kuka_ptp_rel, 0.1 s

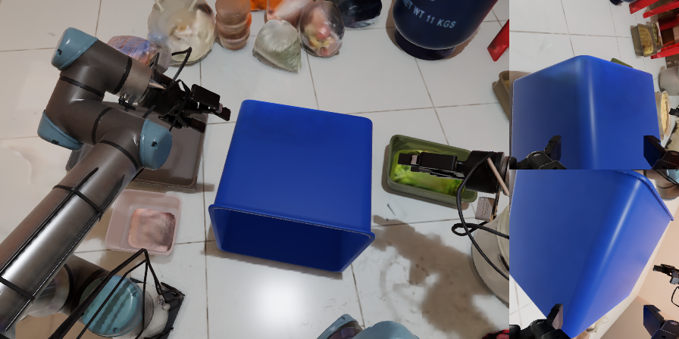R joints 58 -100 106 -64 -38 -68, 446 -176 361, 13 85 -51, -41 52 75, 87. L joints 86 -109 121 -124 -135 -202, 405 225 361, 22 -72 -66, 7 -66 75, 88. Camera 7 9 1016, 43 14 -89, 33 -94 1

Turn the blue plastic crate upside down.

R: PTP_REL {A1 2.03, A2 5.90, A3 -6.31, A4 2.78, A5 -1.41, A6 4.37}
L: PTP_REL {A1 0.81, A2 5.46, A3 -4.97, A4 5.82, A5 -1.33, A6 0.89}
